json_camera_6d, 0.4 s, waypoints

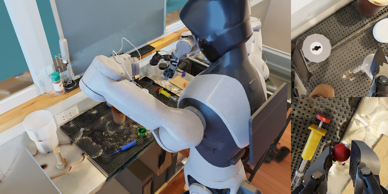R 121 -111 1386, -34 65 68, 31 -60 73, 23. L -116 -80 1254, -16 18 97, 97 -16 19, 84. Camera 903, 0 -77 -64
{"right": {"position": [0.121, -0.111, 1.386], "rotation": [-0.886, -0.464, -0.004, 0.314, -0.605, 0.732], "gripper": 0.023}, "left": {"position": [-0.116, -0.080, 1.254], "rotation": [-0.186, -0.972, 0.146, 0.970, -0.158, 0.185], "gripper": 0.084}}

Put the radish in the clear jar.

{"right": {"position": [0.014, -0.074, 1.281], "rotation": [-0.900, -0.434, -0.049, 0.259, -0.622, 0.739], "gripper": 0.000}, "left": {"position": [-0.174, -0.008, 1.149], "rotation": [-0.255, -0.928, 0.272, 0.954, -0.195, 0.229], "gripper": 0.085}}
